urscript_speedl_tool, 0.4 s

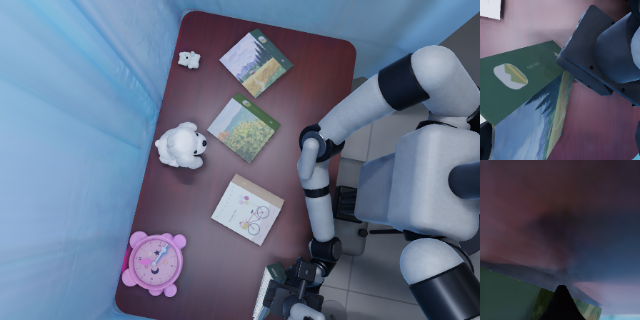R 144 1064 -225, -48 82 -30, 61 6 -79, 0. L 125 892 -213, 3 99 16, 95 2 -30, 90. Camera 1085, -1 99 15, 100 1 0

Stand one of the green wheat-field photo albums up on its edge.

speedl(in_tool([0.005, 0.006, -0.002, 0.00, 0.00, 0.00]), a=5) # right
rq_move(255) # right
speedl(in_tool([0.000, 0.091, -0.004, 0.00, 0.00, 0.00]), a=5) # left
rq_move(3) # left
